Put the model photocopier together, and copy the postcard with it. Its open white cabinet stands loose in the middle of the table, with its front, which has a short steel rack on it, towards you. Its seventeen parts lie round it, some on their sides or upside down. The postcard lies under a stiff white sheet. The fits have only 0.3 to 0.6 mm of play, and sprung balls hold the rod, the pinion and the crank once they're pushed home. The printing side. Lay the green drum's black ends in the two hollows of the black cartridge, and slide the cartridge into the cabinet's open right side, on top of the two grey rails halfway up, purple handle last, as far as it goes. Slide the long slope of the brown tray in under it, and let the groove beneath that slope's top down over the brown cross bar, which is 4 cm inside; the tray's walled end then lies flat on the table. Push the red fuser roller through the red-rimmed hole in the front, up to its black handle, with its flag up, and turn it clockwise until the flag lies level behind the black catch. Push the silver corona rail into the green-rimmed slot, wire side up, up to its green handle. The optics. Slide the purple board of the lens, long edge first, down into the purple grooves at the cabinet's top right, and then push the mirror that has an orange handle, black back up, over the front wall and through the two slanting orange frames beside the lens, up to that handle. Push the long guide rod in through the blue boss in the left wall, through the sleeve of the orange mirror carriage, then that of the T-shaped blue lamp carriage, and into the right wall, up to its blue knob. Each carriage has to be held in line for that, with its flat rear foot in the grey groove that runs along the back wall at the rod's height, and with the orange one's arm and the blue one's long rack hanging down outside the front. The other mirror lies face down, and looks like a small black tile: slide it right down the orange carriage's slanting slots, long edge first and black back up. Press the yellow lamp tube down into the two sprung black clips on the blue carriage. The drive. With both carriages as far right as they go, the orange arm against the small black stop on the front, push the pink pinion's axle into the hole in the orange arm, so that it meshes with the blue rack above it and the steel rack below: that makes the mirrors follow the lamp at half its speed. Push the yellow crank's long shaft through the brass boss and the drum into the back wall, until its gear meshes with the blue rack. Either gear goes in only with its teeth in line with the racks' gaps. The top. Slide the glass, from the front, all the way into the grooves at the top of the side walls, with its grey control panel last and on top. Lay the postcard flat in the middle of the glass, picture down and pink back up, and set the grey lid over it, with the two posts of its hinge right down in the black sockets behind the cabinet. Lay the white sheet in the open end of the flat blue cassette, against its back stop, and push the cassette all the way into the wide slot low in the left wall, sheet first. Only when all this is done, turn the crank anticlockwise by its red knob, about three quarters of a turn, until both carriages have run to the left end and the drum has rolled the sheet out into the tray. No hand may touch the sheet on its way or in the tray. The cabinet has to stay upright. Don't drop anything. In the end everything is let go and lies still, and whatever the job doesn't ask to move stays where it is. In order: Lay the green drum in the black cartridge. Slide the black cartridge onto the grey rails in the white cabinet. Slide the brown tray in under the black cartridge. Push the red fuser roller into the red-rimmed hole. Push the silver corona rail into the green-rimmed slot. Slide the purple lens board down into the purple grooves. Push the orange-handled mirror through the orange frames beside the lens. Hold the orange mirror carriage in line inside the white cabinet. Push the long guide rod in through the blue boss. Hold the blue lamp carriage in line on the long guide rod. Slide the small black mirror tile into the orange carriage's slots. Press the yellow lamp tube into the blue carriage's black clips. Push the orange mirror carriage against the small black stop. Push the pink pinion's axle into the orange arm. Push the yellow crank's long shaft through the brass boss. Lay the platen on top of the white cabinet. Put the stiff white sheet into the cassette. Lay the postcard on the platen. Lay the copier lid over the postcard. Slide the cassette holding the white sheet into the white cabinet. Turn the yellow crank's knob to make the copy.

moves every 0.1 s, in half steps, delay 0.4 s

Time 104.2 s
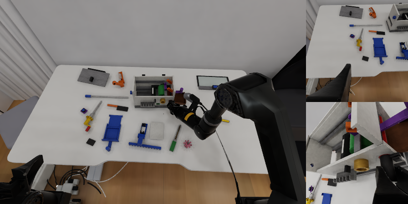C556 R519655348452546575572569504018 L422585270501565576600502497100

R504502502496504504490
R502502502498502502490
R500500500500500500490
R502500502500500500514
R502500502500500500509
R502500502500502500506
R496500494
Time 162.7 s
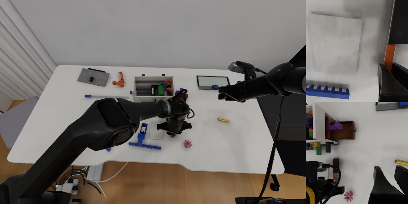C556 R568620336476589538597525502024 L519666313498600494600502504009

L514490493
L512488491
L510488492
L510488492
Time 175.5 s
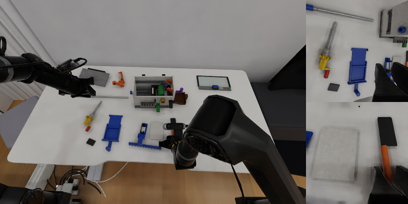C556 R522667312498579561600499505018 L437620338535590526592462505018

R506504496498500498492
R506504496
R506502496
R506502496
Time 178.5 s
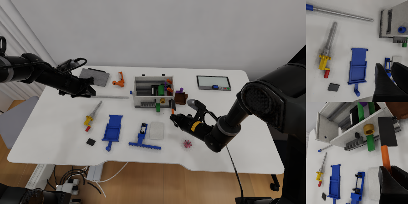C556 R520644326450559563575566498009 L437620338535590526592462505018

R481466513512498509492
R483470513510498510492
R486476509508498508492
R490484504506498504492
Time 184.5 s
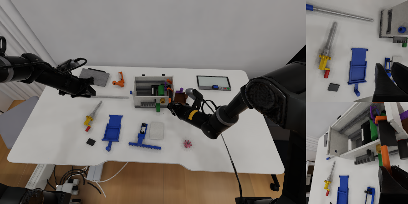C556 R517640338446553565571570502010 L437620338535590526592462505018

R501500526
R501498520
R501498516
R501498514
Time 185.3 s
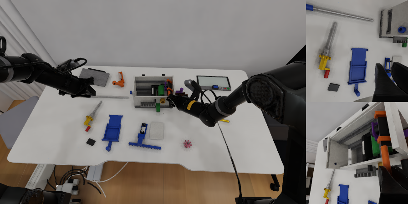C556 R517639348446553565571570502010 L437620338535590526592462505018

R500496510
R500496508
R500496508
R500496508
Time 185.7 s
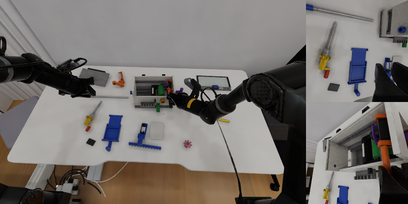C556 R517639349446554564571570502010 L437620338535590526592462505018

R500496508
R500496508
R500496508
R500496508
R500496508
R500496508
R500496508
R500496506
R500498504
R500500500
R500498500500500500514
R498498500500500500509
hold
R502502496
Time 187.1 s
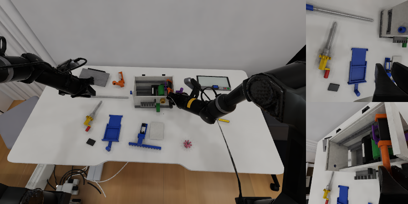C556 R517639349445554564571570502010 L437620338535590526592462505018

R502502496
R502502496
R502502496
R502502496
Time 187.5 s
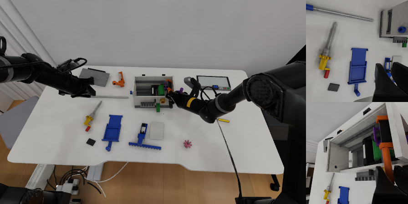C556 R517639350445553565571570502019 L437620338535590526592462505018

R500502496
R500502496
R500502496
R500502496
R500502496
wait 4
R513476485 L503510518506512500518
R527454471 L506520534512526501518
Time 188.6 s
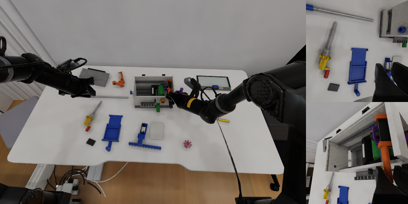C556 R517639350446554564571570502019 L437620338535590526592462505018

R525454473 L504522536512526503509
R531458479505500488500 L504526544512530503500
R539462478507502476500 L504530550514534505500
R547472482508502464500 L507534558518542505500
R550482490510504455500 L509538558518544505500
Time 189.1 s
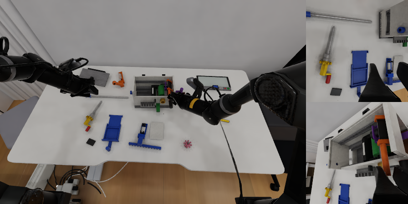C556 R519635347446554565571570501019 L437622341537589526593463496035

R554488491506504452500 L509538558518544505500
R554488491504502450500 L509538556516544505500
R562488489496500450500 L509536556516544505500
R567486487490500450500 L509536554516544505500
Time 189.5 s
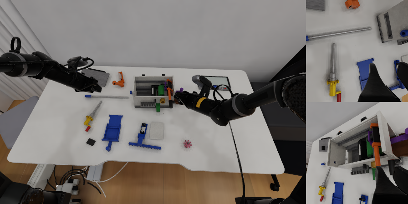C556 R527629344456559568582557503019 L438627350540588527590467471036

R575486484480498459500 L508536550516542505500
R579482484475496469500 L508534544514540505500
R572480493477496479500 L506530534510534506500
R574476494477496485500 L506528532510532504500
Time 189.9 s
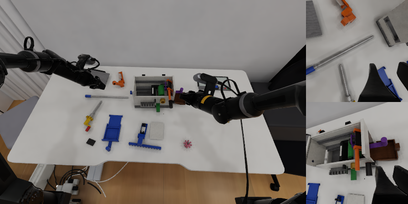C556 R537627341476570567595531502019 L439633360544586525581474447036

R578476492475494489500 L508528532510532504500
R580474492474492491500 L508528532510532504500
R578474490474490507500 L508530534510534506500
R574474490479492519500 L506532536510534506500
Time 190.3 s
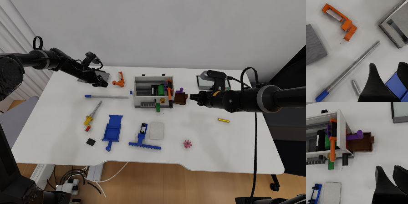C556 R548626338485581557598518501019 L440637367546585524571480433036

R562474493485490523500 L505530530510530506500
R532478500495494516500 L507530530510532506500
R512484505498496508500 L507530530510532506500
R502490508 L509528528508530504500
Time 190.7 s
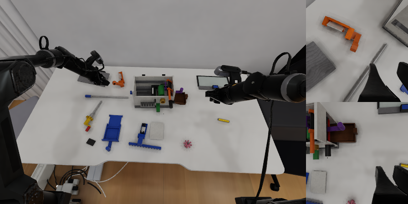C556 R562623336485589542599516501019 L441641374549585522559487420036

R500492510 L509522516504522504500
R502492510 L511518512504520502500
R504492510 L511518512504518502500
R502496506 L511518512504518502500
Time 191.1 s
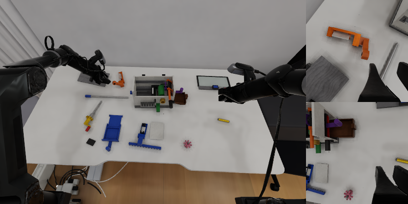C556 R567621334476590537597525503019 L440645380550584520546494411036

L510518510502516504500
L510518508502516504500
L512516507502516502500
L510516506502514502500
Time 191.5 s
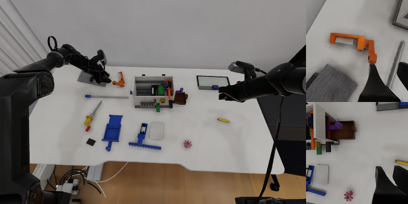C556 R568620336476589538597525503019 L441647384551584518537498407036

L510514502500510502500
L510512498500506502500
L510508496
L510508496
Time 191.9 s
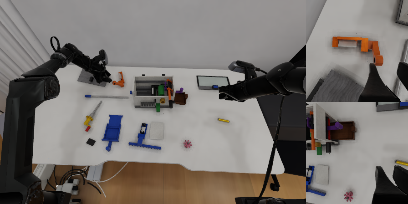C556 R568620336476589538597525503019 L441648386551584517530501405036

L508508496
L508508496
L506506496
L504506498
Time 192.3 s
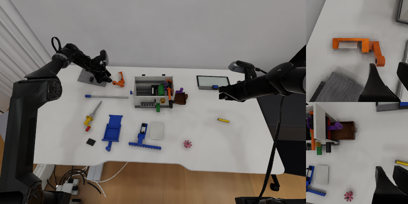C556 R568620336476589538597525503019 L441649387551585516528502404036

L500506498
hold
hold
hold
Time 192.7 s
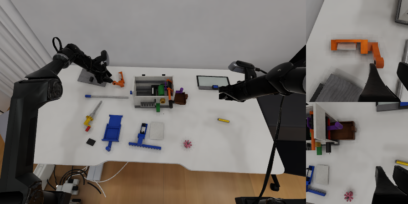C556 R568620336476589538597525503019 L442649386551585516527501404036

hold
L504516504
L510530506498500498500
L512534505
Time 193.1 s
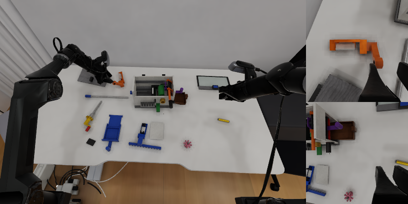C556 R568620336476589538597525503019 L442650386551585515527501404036

L512526505
L512516505
L510508508
L510506508
L508508508
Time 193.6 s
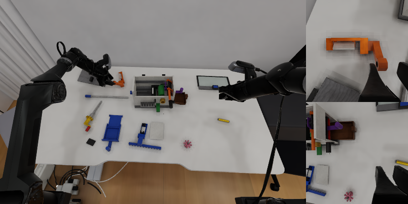C556 R568620336476589538597525503019 L443655386551585514526500403036

L508508510
L508508510
L508504506
L506498502
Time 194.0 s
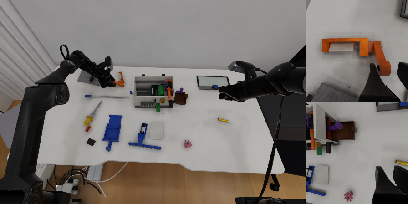C556 R568620336476589538597525503019 L445659386551585514525500403036

L504494502
L502494502
L502494502
L502494504
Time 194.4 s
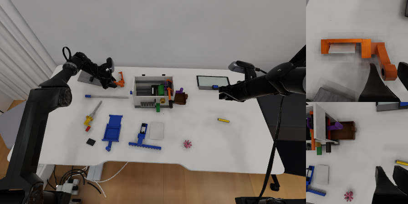C556 R568620336476589538597525503019 L446661387551585514526501403036

L502494502
L502494502
L502496500
hold
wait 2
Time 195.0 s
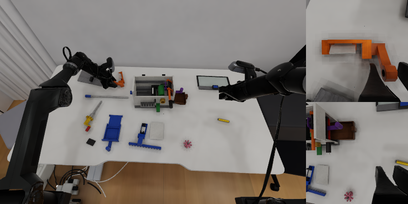C556 R568620336476589538597525503019 L446661387551585515526501404036

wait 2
L500498500500500500465
L500498500500500500465
L500498500500500500480
L500498500500500500488
L500498500500500500487
L500498500500500500487
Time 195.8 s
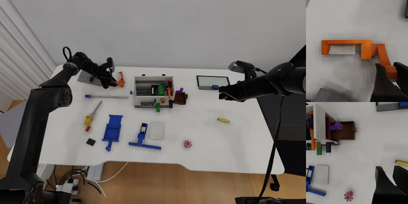C556 R568620336476589538597525503019 L446661387551585514527500404017

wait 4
R492500500494508506519 L498468500
R482498499487518513519 L496440500
R480498499485520515509 L496434502
R478498497483520513500 L498428510506498498490
R478500495483518513500 L501426514510498498490
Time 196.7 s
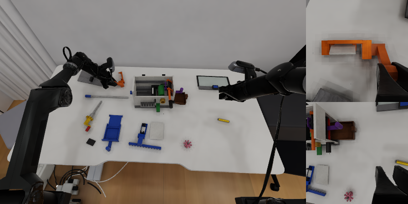C556 R568620336476589538597525502024 L446660387551585514527500404014

R476500495483518513500 L503422518512496497490
R482500497488514509500 L503442516510496498490
R482500497488514509500 L516442509506494492490
R480500497486516511500 L530438503503492488490
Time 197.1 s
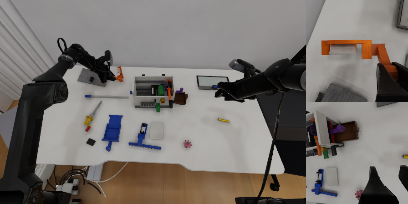C556 R565619336472590533593534486037 L446647388551584516526502404014

R478500497483518513500 L542428500501492484490
R484500497486512509500 L534444504503494488490
R482500497486514509500 L544452494497492484490
R480500495486516511500 L553458481489488480490
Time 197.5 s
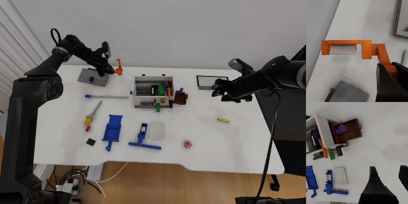C556 R562619336469590530589538475037 L448637389553583519528504404014

R476500495483518513500 L561458475485486477490
R474500495481522515500 L569458471481486475490
R470498497479524517500 L571460469479484473490
R474498497483522515500 L557470473483484477490
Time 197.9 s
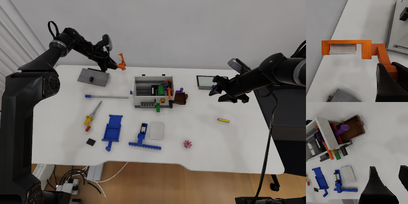C556 R559619336467591526584541465037 L454629388558579520531501405014

R470496497481522517500 L557472469479484477490
R468496496479526519500 L559472467477482477490
R472496497483520515500 L547478476481484481490
R470498495481522517500 L551476472479484479490
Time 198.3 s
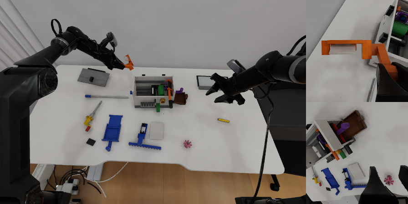C556 R556619335463590521576543451037 L464622381567573514536485408014

R468498498479526519500 L554474465475482477490
R474498497483520515500 L541480474479484483490
R470496497483522517500 L545476468477484483490
R466496498479526519500 L548474462473482481490
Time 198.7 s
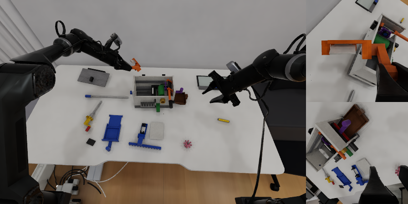C556 R551619335457589517563543436037 L474618374574567509540467414014

R472496497483520515500 L537480474479486485490
R472496495481522517500 L539480468475484483490
R468496496479526519500 L540478462471482481490
R462496496475530523500 L546476450465480480490
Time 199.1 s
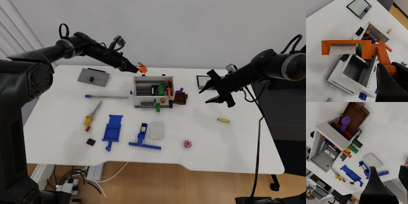C556 R547618335451586515550541424037 L482615366579560506543451424014

R458496496473532525500 L548474448463478480490
R458496494471532525500 L543478446461478482490
R458496494471534525500 L540482448459478484490
R458496492471534525500 L534492450457478486490
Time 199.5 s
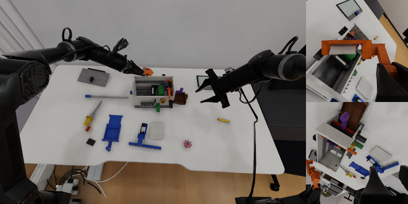C556 R543618335444582513533537413037 L489611358585553502543435437014

R457498490469534525500 L530500451457478488490
R459502486469532523500 L526520453457480490490
R459502486469532523500 L522536457456480494490
R463502486471530523500 L512560467460484498490
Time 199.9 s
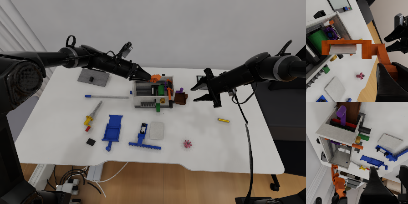C556 R537617336437577514514529405037 L495608348589547500542420457014

R467502490473528521500 L505576474464488502490
R472504491477524517500 L501586480468492504490
R467502490475526519500 L499566488478494505490
R465504490473530521500 L500540496488496503490
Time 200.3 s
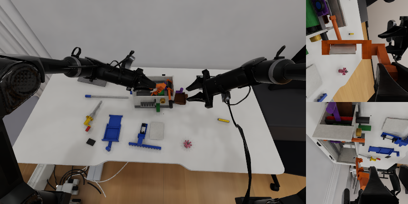C556 R531616335430569516491513401037 L500612338591542498541410485014

R456512494473530521500 L500520500
R452518498475528517500 L500514502
R460518500481522513500 L500514502
R468520500486514507500 L500514500
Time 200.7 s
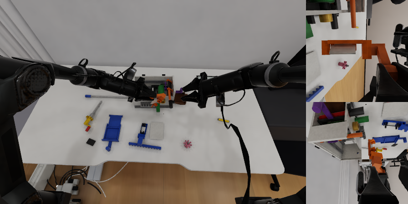C556 R526615335425563519476500403037 L500621335590543495543410498014

R474522499492508502500 L500512500
R478524499494504500500 L500508500
R480520499 L500506500
R484516501
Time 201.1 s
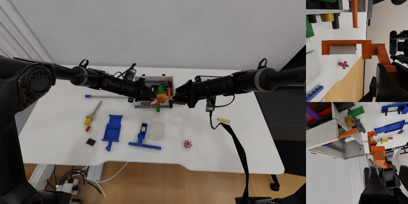C556 R519617336422559522465489407037 L500621335590542495542409499014

R484512503
R484510505
R484510505
R488506503
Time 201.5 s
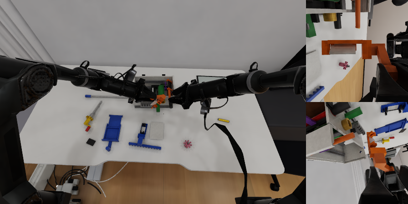C556 R516620336422559522463486408037 L500622335590542495543409500014

R492504500
R496502500
hold
hold
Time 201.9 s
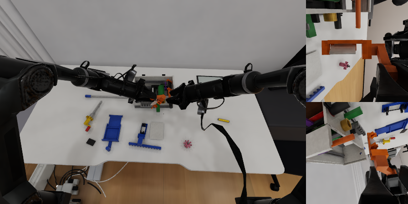C556 R514622336422559522463486408037 L500622335590543495543409499014

hold
hold
hold
hold
hold
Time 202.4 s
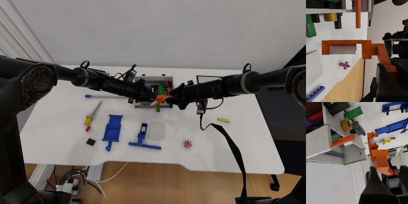C556 R514622336423559522463486408037 L500622335590543495543409499014

R488506503
R480510507498502500500
R476512507
R482508505
R486508505
R488508505
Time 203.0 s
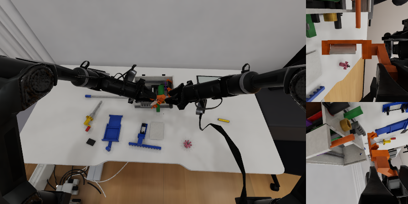C556 R512623337423559522463486408037 L500622335590543495543409499014

R488510505
R486510505
R486508505
R492506502
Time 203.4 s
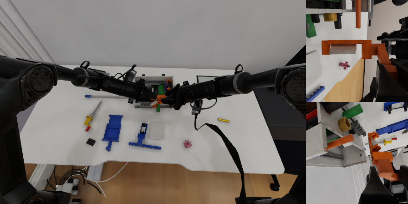C556 R509625338423560522462485409037 L500622335590543495543409499014

R496502502
hold
hold
hold
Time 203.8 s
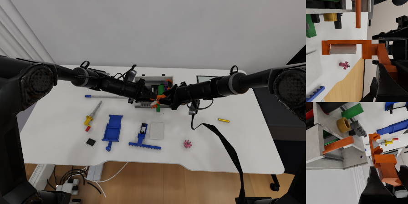C556 R507626338423560522462485409037 L500622335590543495543409499014

R500500500500500500463
R500500500500500500463
R500500500500500500479
R500500500500500500481
R500500500500500500481
